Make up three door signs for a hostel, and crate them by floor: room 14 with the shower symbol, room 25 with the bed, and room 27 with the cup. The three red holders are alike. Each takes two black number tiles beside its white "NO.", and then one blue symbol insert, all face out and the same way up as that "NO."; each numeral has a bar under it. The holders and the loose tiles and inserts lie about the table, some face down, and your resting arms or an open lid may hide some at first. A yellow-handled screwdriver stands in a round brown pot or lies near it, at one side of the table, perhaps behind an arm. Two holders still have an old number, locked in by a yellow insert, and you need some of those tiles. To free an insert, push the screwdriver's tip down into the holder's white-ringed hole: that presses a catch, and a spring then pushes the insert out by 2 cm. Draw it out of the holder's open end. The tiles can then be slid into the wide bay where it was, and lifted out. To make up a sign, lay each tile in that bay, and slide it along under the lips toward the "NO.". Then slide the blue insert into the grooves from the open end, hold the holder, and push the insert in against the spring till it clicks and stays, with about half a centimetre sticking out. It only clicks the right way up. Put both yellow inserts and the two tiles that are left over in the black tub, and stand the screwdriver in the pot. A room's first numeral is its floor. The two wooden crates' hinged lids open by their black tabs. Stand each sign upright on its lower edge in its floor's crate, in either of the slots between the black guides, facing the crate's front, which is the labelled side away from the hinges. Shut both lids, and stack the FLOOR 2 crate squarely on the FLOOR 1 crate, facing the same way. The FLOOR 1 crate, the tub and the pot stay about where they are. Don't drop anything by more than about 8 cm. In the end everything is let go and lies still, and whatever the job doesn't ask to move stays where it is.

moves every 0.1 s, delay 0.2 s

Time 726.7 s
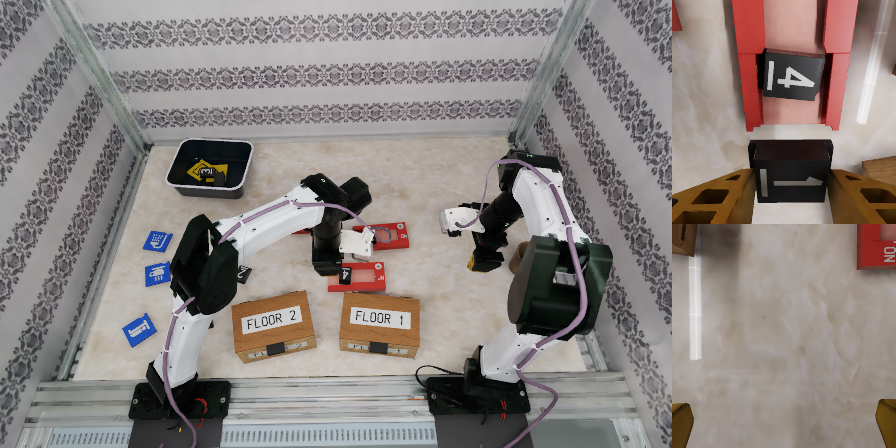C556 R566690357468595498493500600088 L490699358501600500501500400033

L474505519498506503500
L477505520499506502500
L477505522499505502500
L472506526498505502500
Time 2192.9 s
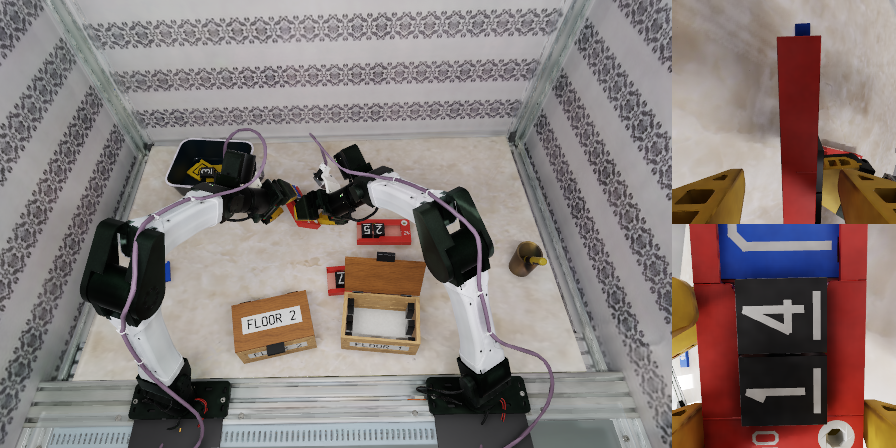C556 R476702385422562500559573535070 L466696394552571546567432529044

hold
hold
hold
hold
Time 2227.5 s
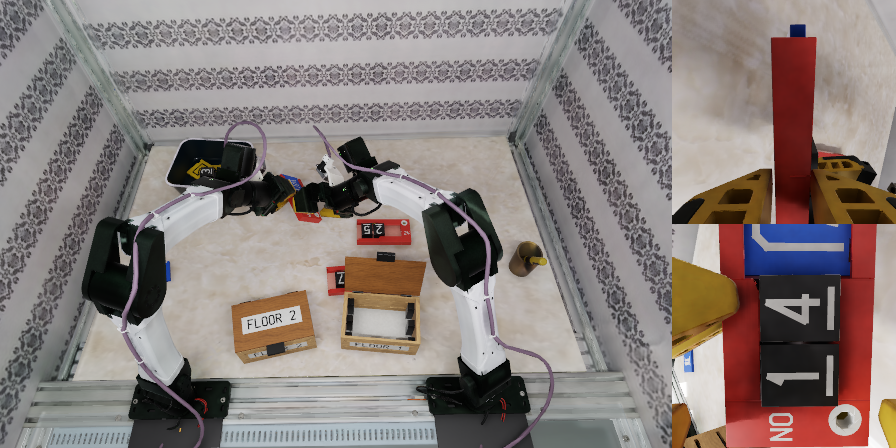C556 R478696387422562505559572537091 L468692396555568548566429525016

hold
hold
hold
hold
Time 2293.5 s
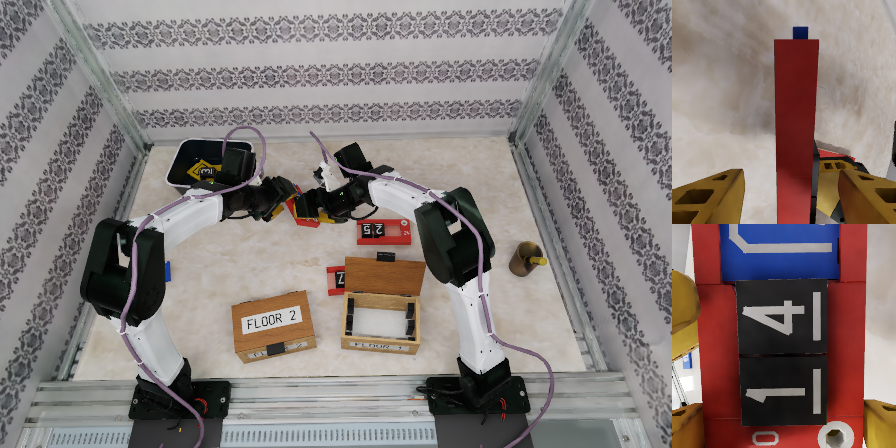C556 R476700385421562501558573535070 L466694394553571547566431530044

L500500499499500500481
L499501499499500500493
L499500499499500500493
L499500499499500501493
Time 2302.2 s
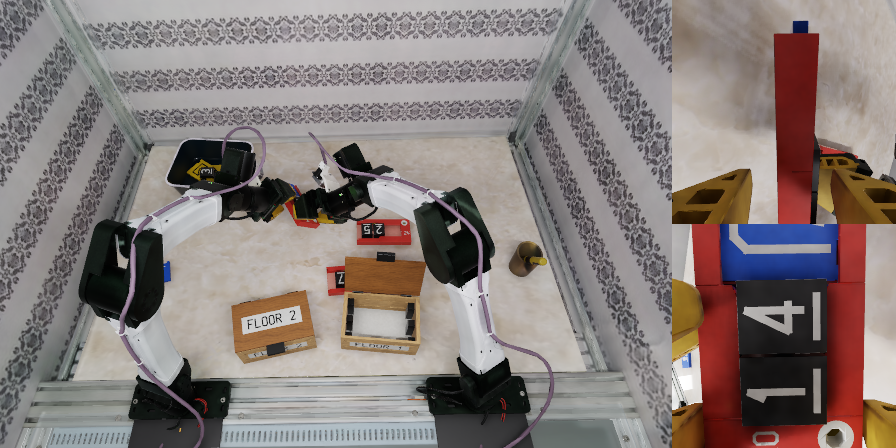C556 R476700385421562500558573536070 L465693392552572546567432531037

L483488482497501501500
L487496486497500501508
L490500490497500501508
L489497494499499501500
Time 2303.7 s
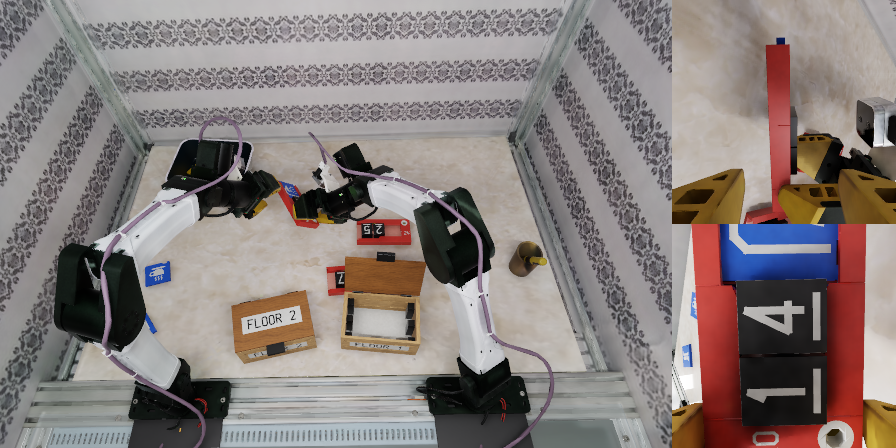C556 R476700385421562500558573536070 L459682389551570549566431530044

L501514501
L500511501
L499505501
hold
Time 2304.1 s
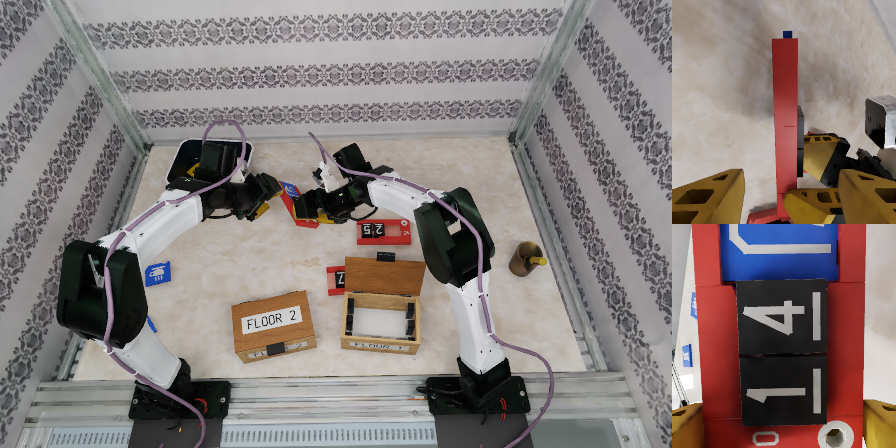C556 R476700385421562500558573536070 L460686389551572547566432531044

hold
hold
hold
hold
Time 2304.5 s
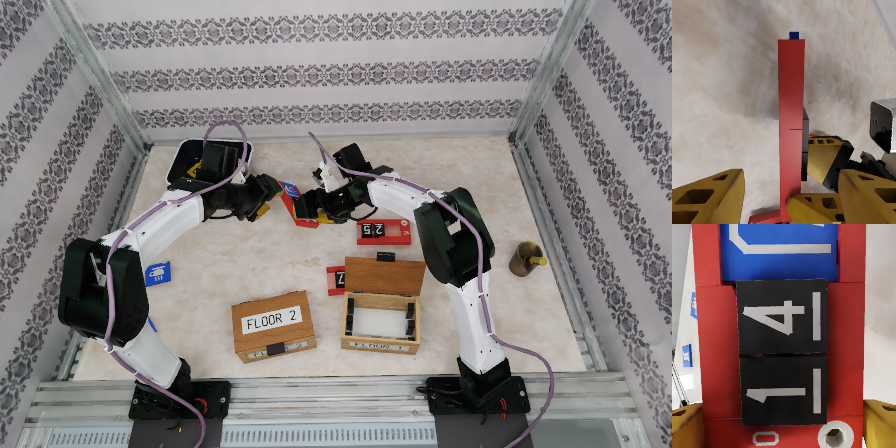C556 R476700385421562500558573536070 L459686389551571548566432531044

L504503504501501499500
L509505509502500498500
L513511511
L513514510500501498500
L510513508
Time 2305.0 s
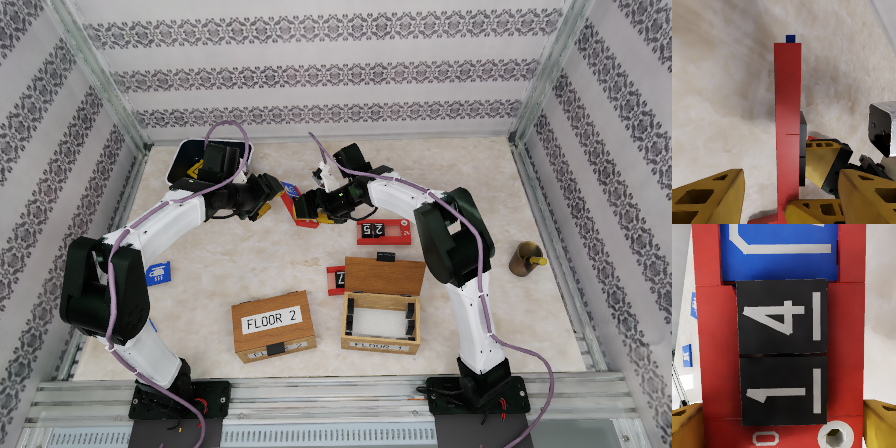C556 R476700385421562500558573536070 L461687390552571549566431530044

L507509507
L505504505
L505504504500500500500
L505506504
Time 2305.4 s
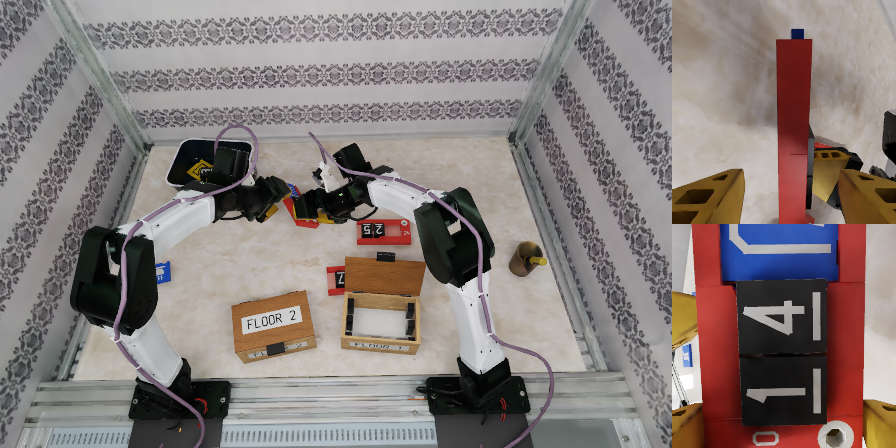C556 R476700385421562500558573536070 L464691392552571548565431531044

L505508504
L505507505
L504504505500500500500
L502501504
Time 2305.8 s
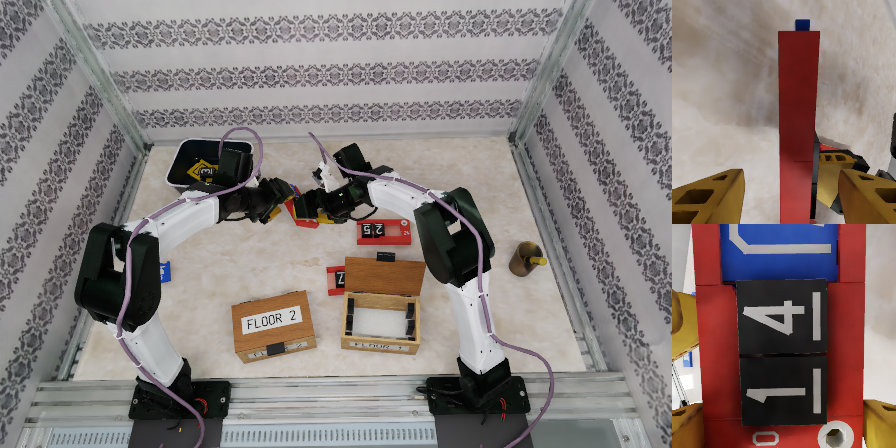C556 R476700385421562500558573536070 L465693392552571547566432531044

L501500504
L501498504
L501498504
L501498504
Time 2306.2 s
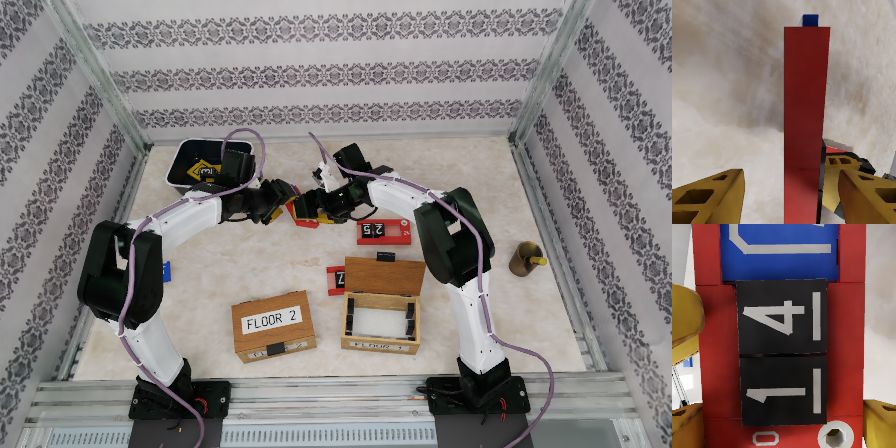C556 R476700385421562500558573536070 L466695392552572546566432532044

L501497504
L501496504
L501494503
L501494503
L501495503
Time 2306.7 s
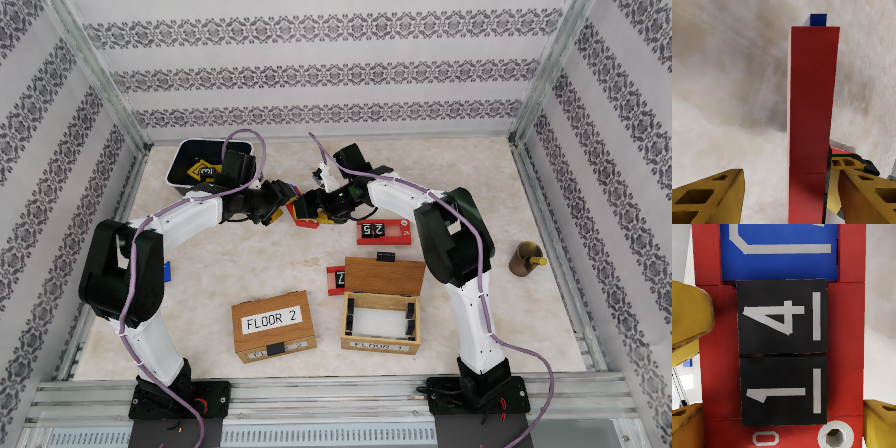C556 R476700385421562500558573536070 L466696392552572546566432532044

L500496502
L500497501
hold
hold
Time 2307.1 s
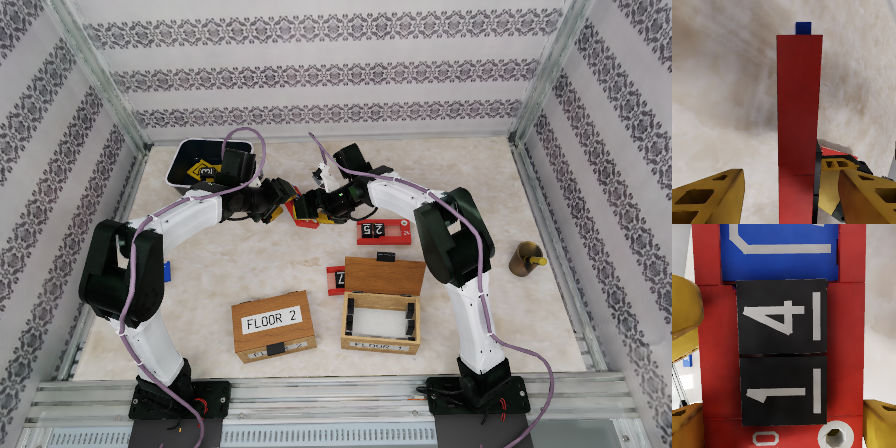C556 R476700385421562500558573536070 L466695393552572547566432531044

L500499500500500500464
L499499500500500500464
L500500500500500500481
L499500500500500500493
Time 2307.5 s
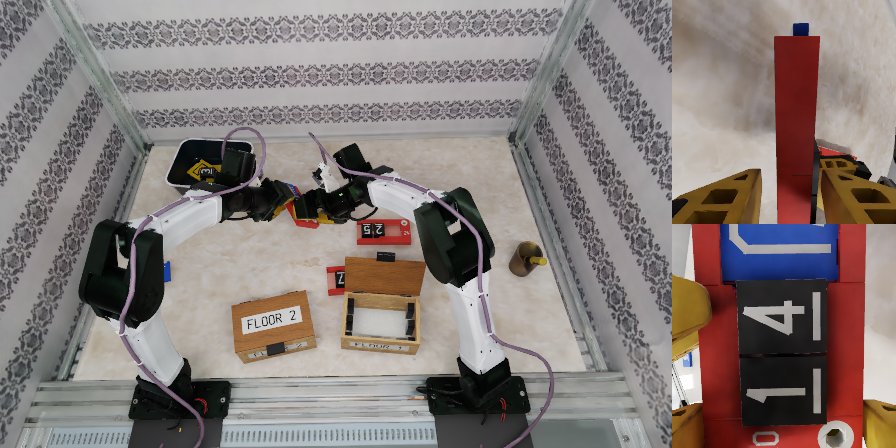C556 R476700385421562500558573536070 L466694393552571547566431531016

L499500500500500500493
L499500500500500500493
hold
hold
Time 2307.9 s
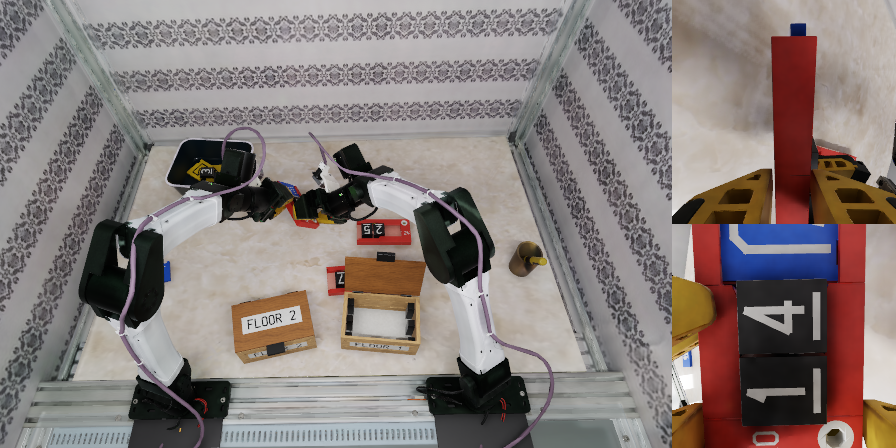C556 R476700385421562500558573536070 L466694393552571547566431531016

R500500500500500500522
R500500500500500500522
R500500499499500499515
hold
hold
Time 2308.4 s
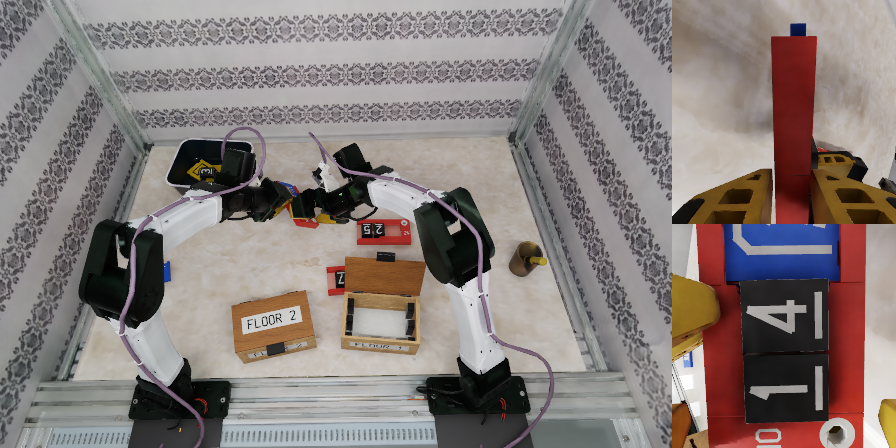C556 R475700385421561501557573536090 L466694394551572547566432531016

hold
R510498497
R519495495497499498500
R527487493497499498500
R532480494497499498500
R530474493
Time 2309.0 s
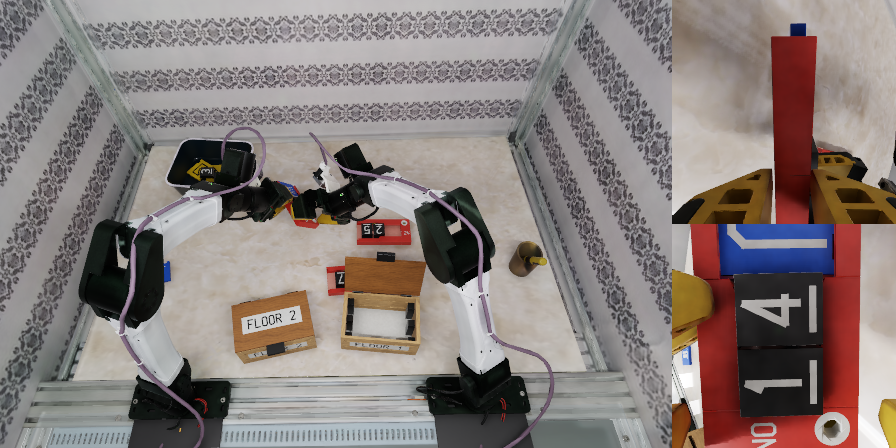C556 R477701385422562499558573536090 L466694394551572547566432531016

R523474493
R517474495501500500500
R512475496
R509477498501501500500
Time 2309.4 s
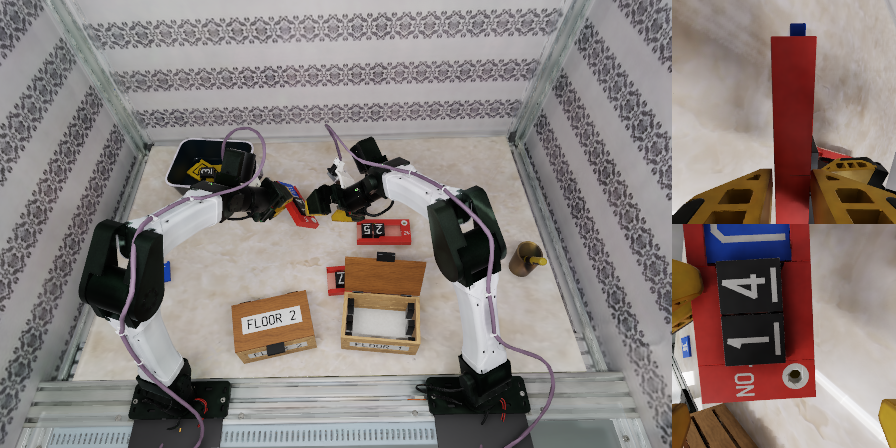C556 R486697385423564498559573534091 L466694394551572547566432532016

R504480498
R499482498
R495483498503500501500
R493484499503500502500
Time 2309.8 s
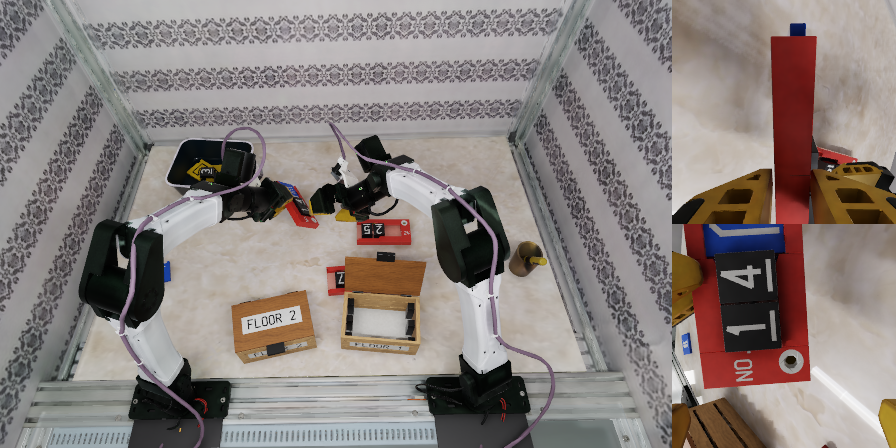C556 R487697384423564498560573532091 L466694394551572547566432532016

R492486499503500502500
R491486499503500502500
R491486499503500502500
R493487500503500501500
R495487501503501501500
R495487501503501501500
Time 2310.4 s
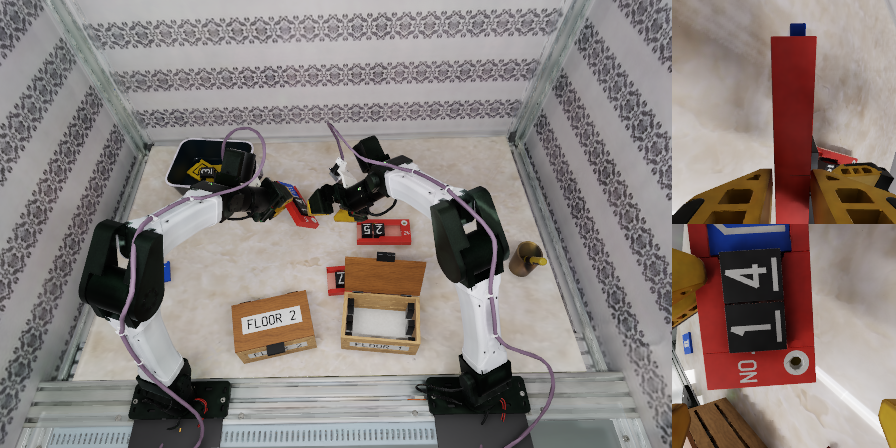C556 R486697384423564497560573533091 L466694394551572547566432532016

R495487501503501501500
R496487501503500501500
R498488502504500501500
R500489503503501501500
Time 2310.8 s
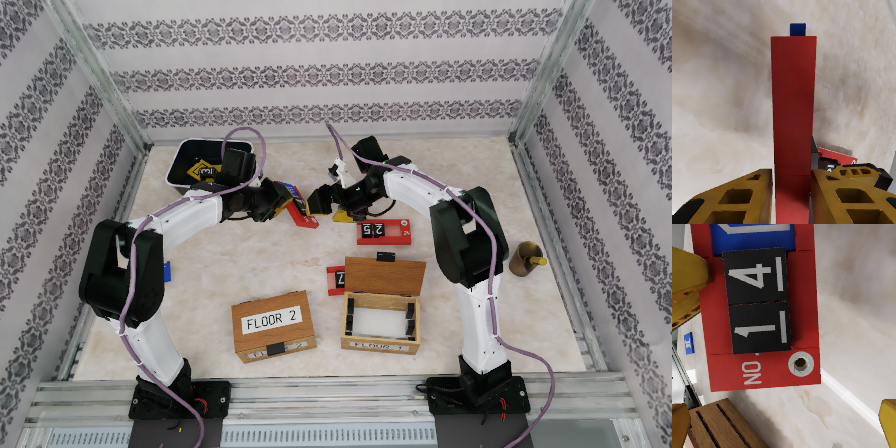C556 R486697384423564497560573532091 L466694394552572547566432532016

R500492503
R500497503
R500501502
R501503501
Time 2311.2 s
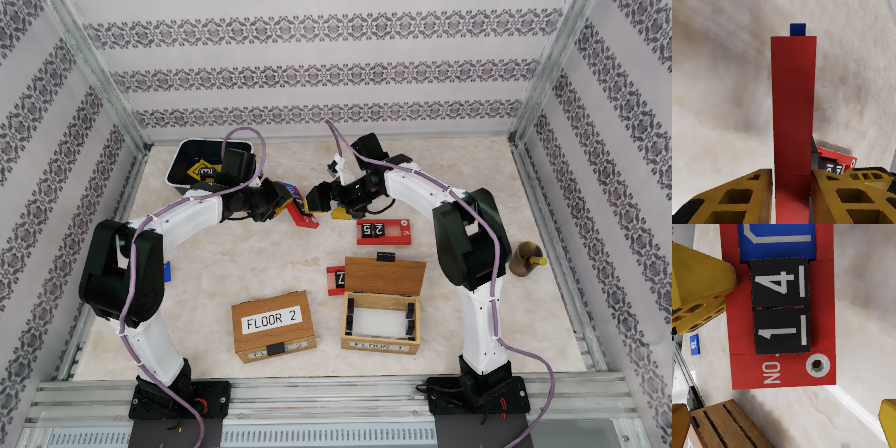C556 R485693384422563499559574534091 L466694393552571547566432531016

R501503501
R501503501
R501503501
R500503500
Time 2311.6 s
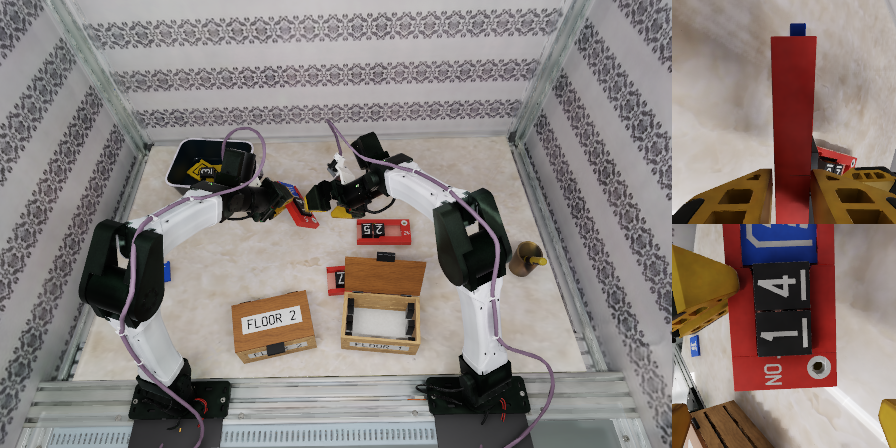C556 R485693384422563500559573534091 L466694393552571547566432531016

R500503500
R500503500
R500502500
R500502500
R493505502501499501500
R486507504501499502500
R482512504
R480516502499498502500
R483523501
R487526501496499500500
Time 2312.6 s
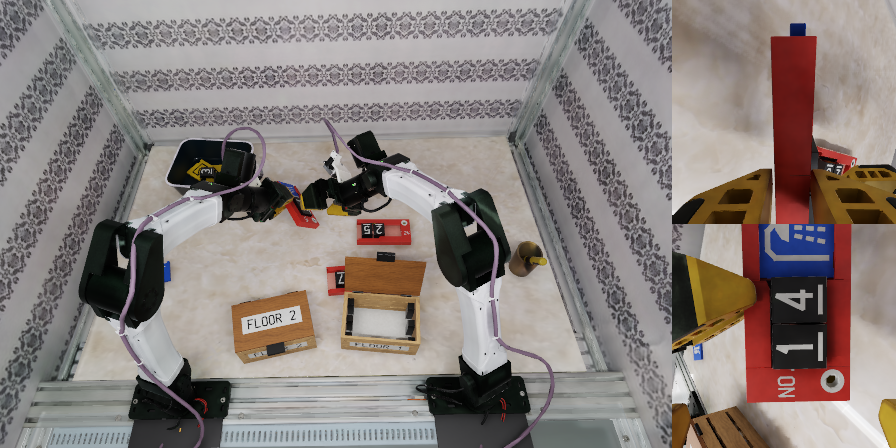C556 R482691385421561501557573537091 L466694393552571547566432531016

R491523501496499499500
R492520500497499499500
R492519499497499499500
R491521498497499499500
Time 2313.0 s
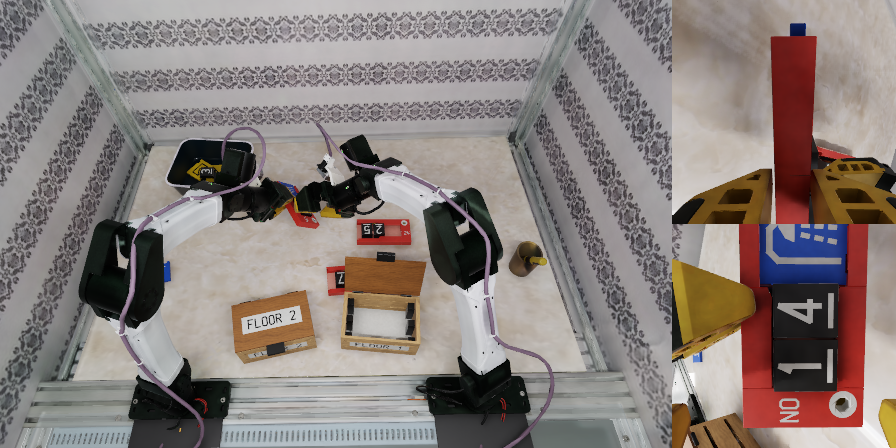C556 R478694385420560500556574537091 L466694393552571547566432531016

R491523498496499498500
R493523498496499498500
R496521499496500498500
R498519500497500498500
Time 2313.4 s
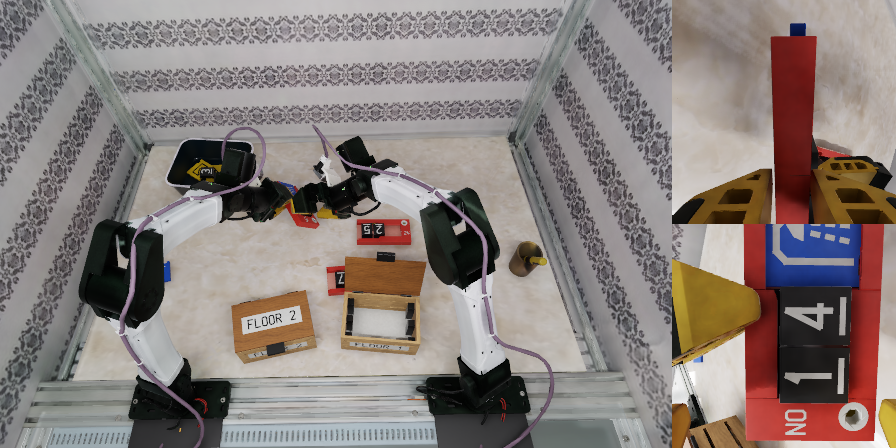C556 R476696385420560499555574538091 L466694393552571547566432531016

R498518500497500498500
R498518500497500498500
R498518499497500498500
R499516499497500498500
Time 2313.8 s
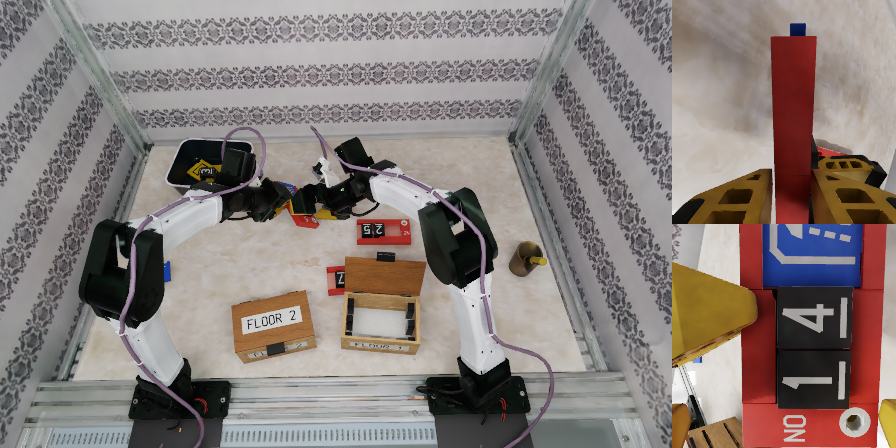C556 R476696385420560499556574538091 L466694393552571547566432531016

R499511498
R500505499
hold
hold
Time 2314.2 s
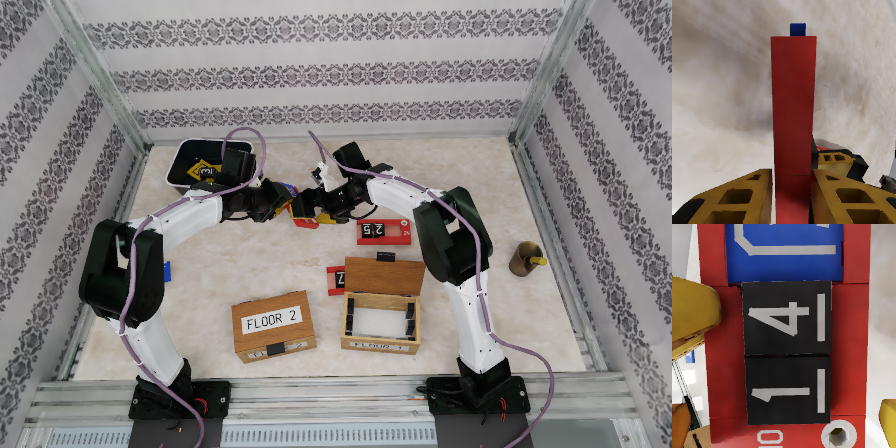C556 R475700385421562498557574536091 L466695393552572547566432532016

hold
R501499500500500500469
R500499500500500500469
R501499500500500500484
R500498499500499501490
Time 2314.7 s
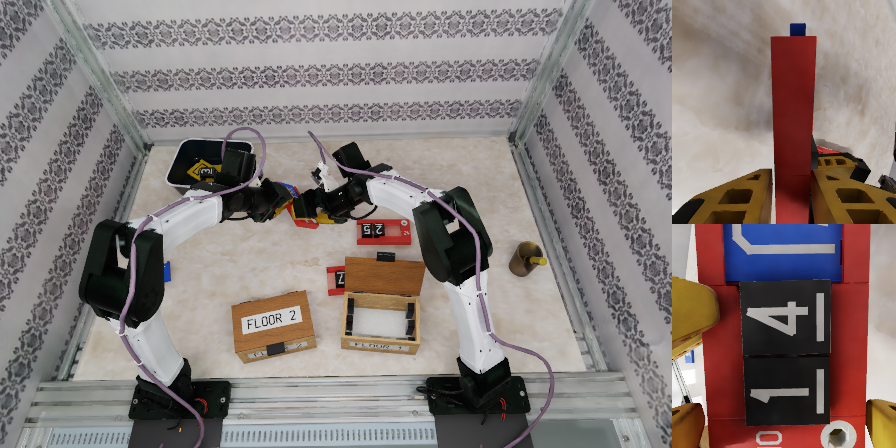C556 R475700385421562498557574536073 L466695393552572547566432532016

R500498499500500501490
R500499499500500501490
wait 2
L500500500500500500522
L500499500500500500522
L500500500500500500515
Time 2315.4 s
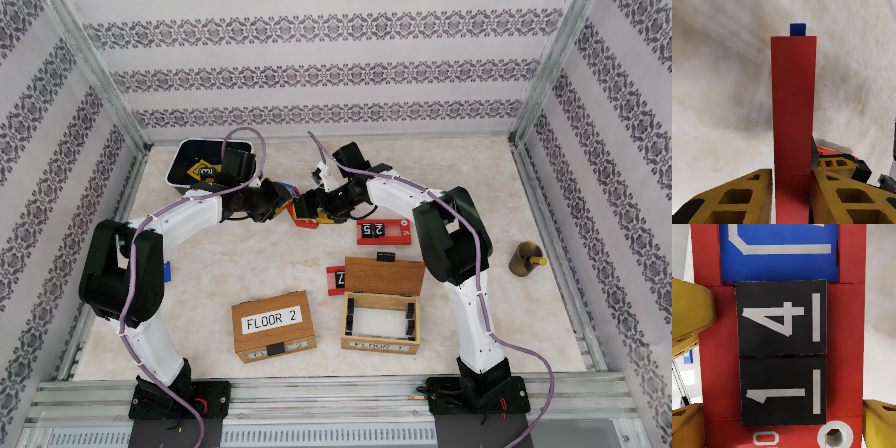C556 R475701385422562498557574535070 L466694393552571547566432531022

hold
R499497500 L499502499
R499496501 L499502499
R499496501 L492499492497500501500
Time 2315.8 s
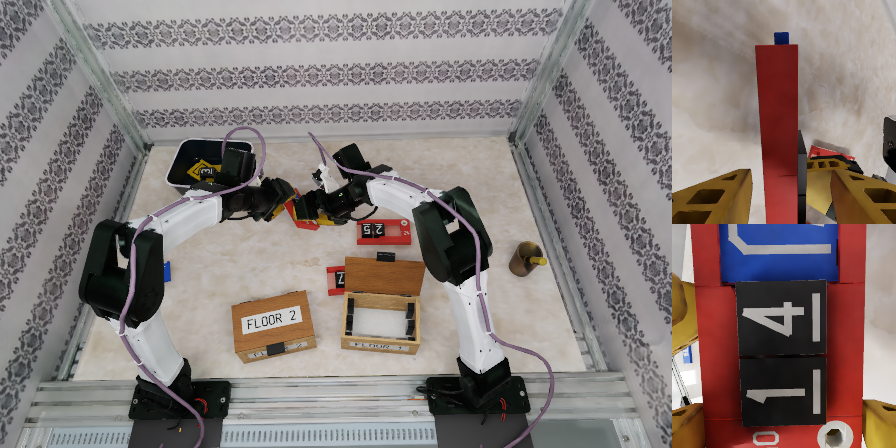C556 R476701384422562498558574534070 L466694394552571547566431531036

R499496500 L486496486495500502500
R499496500 L480487479495500503500
R500496500 L476479477496500503500
R500497500 L476477477498500503500
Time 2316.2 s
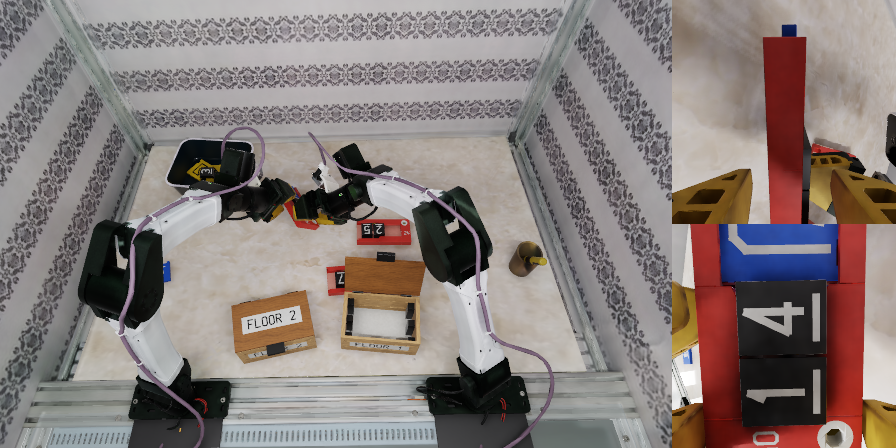C556 R476701385422562498558574535070 L465693392552572546566432532036

R500497499 L482486480497500502500
R500497499 L486492485497499503508
R500497500 L489496488498499503508
R500497500 L489495490499498503500
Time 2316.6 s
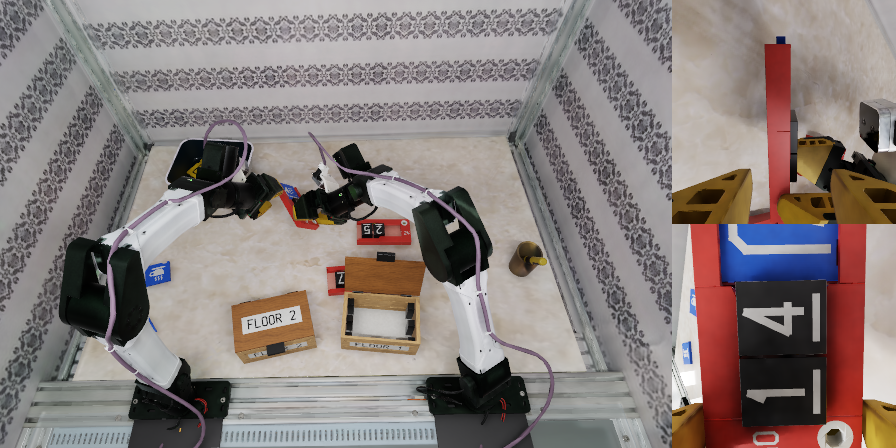C556 R476701385422562498558574535070 L460684389551571548565431532040

R500497500 L490494493500498503500
R500497500 L492500495499499503500
R500497500 L495507496498499503500
R500497500 L497510497497499503500
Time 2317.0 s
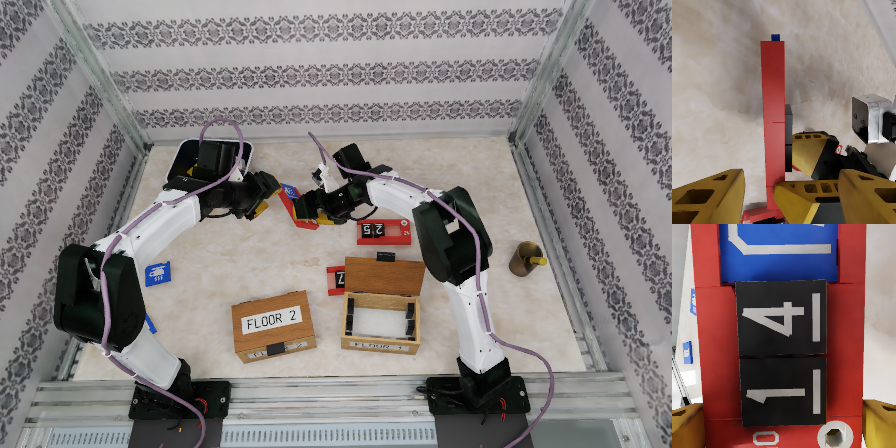C556 R476701384421562498557574535070 L459682388551570549565431531044

R500498500 L499512498498499503500
R500498500 L501514499498500503500
R500498500 L500514500498499503500
R500498500 L499514501498499503500
R500498500 L499514500497499503500
R500498500 L499514500497499503500
R500498500 L499514500497499503500
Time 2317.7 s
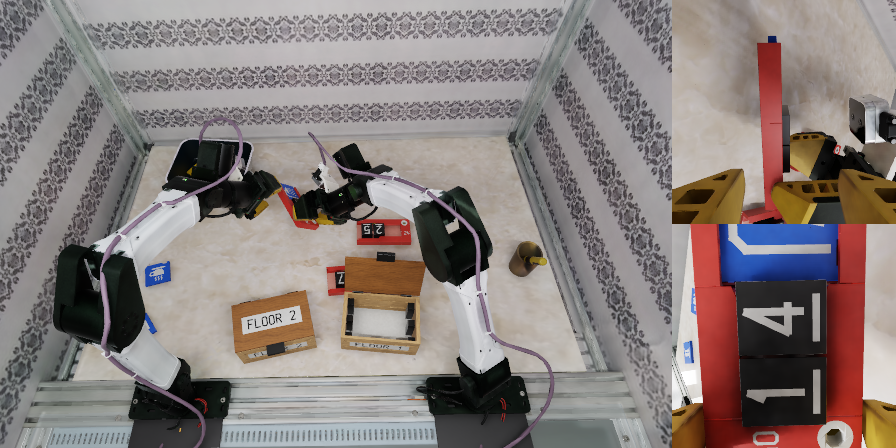C556 R475701384421562498557574535070 L459682388551570550565430531044

R500498500 L499514500497499503500
R500498500 L499512500498499503500
R500498500 L499508499
R500498500 L498505499
R500498500 L498503499
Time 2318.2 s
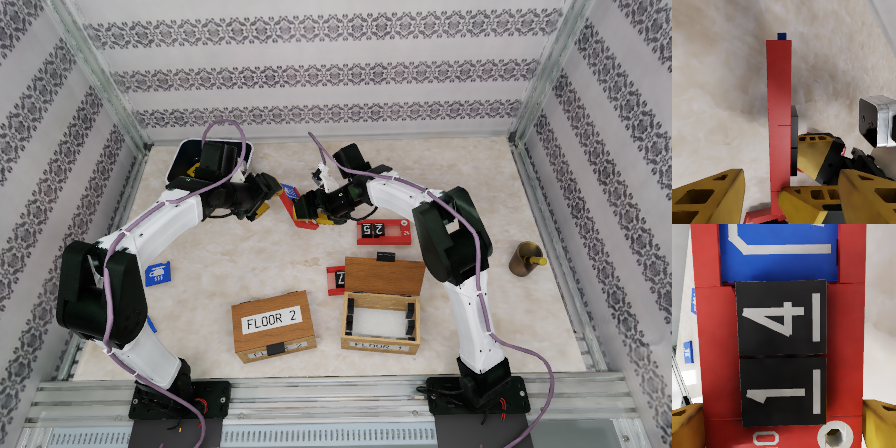C556 R475701384421562498557574535070 L460684388551572548566432532044

L499502500
hold
hold
hold
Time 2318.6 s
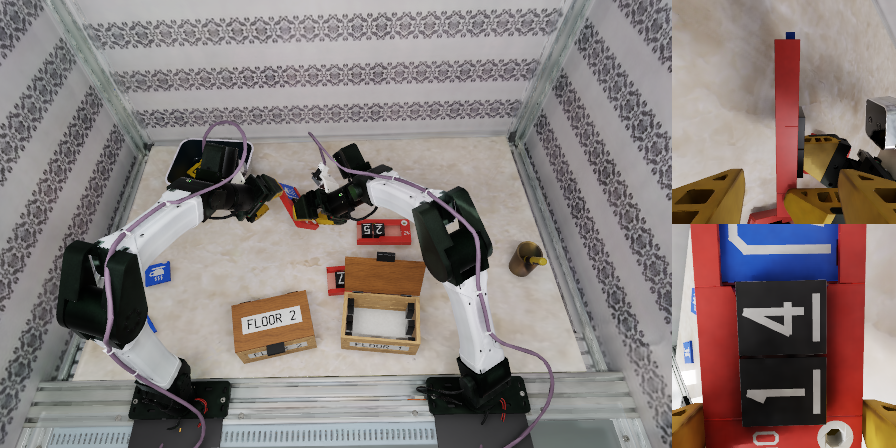C556 R475701384421562498557574535070 L459685388549572548566433533044

L505504505501500499500
L509507510502500498500
L512513511
L512515509500500498500
L510512508
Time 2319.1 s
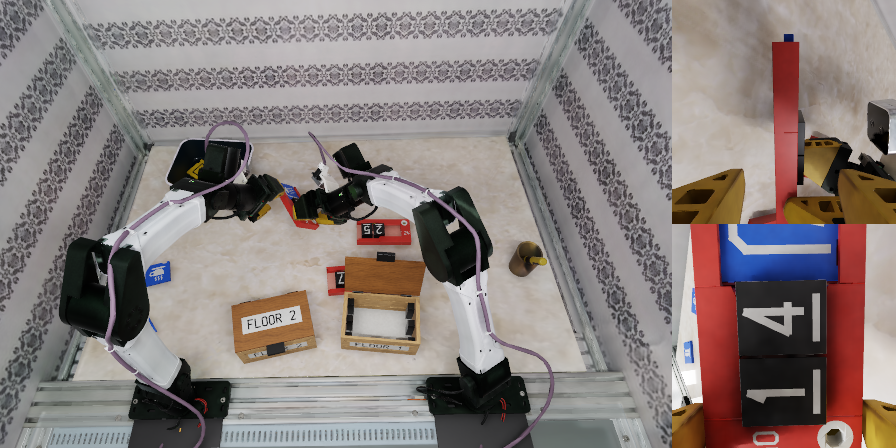C556 R475701384421562498557574535070 L461688390550572548567432531044

L508508507
L506504506
L505504505500499499500
L504505504
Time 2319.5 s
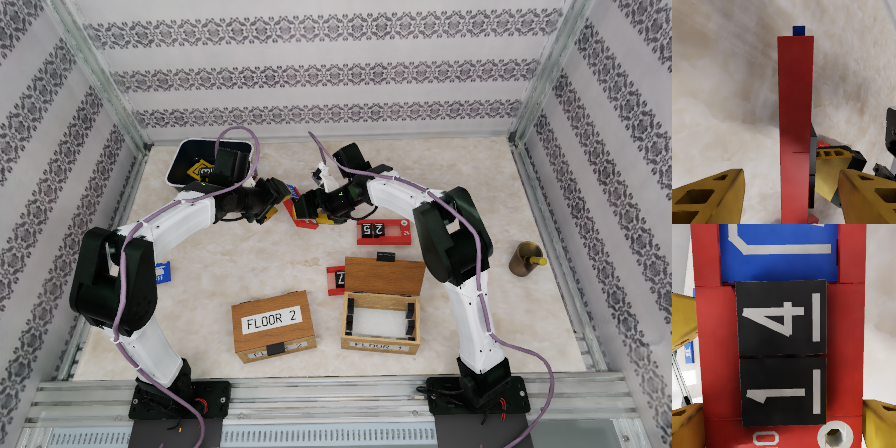C556 R475701384421561498557574536070 L463692391551572548567432531044

L504507504
L505506504499499499500
L505506503
L503503503
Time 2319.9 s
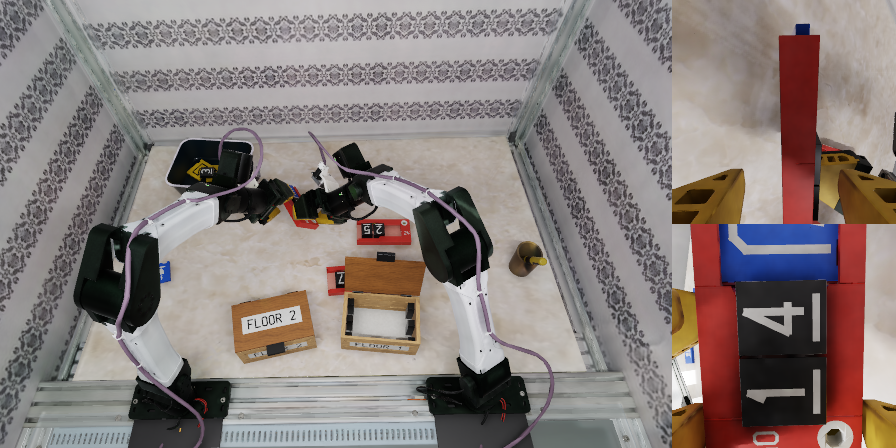C556 R475701384421561498557574536070 L465694392551572547567433531044

L502500502
L501499502
L501499502
hold
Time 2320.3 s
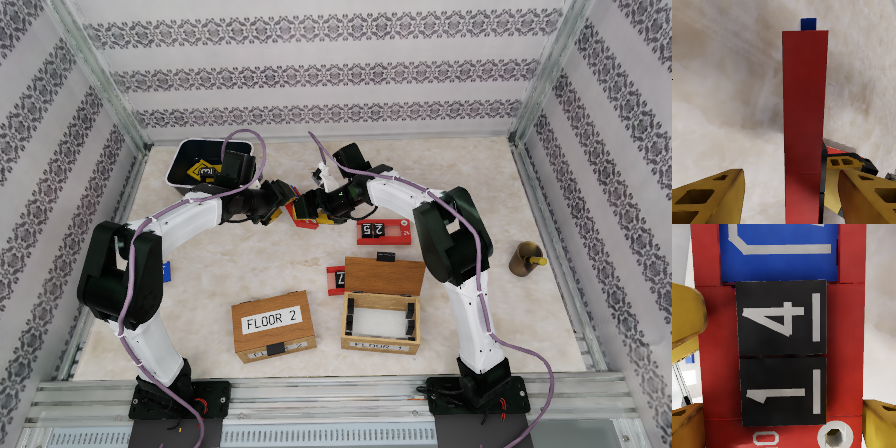C556 R475701384421561498557574536070 L465695392551572547567433531044

hold
hold
hold
hold
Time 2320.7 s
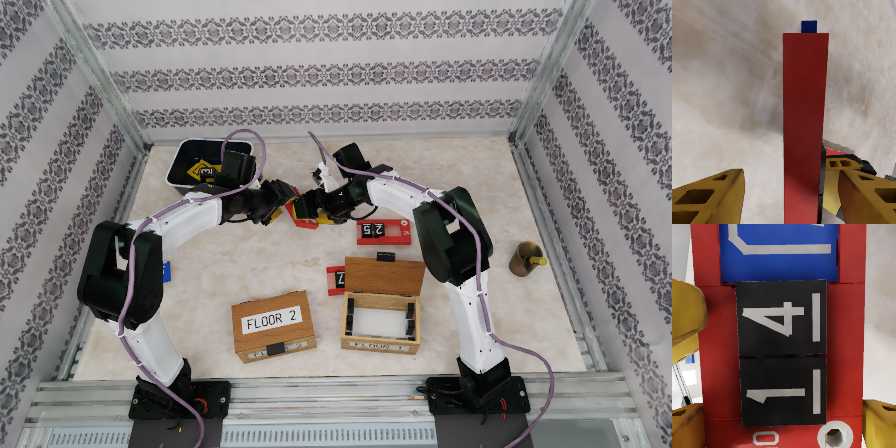C556 R475701384421561498557574536070 L465695393551572547566432532044

hold
L500498501500500500464
L500499501500501500464
L500498501500501500481
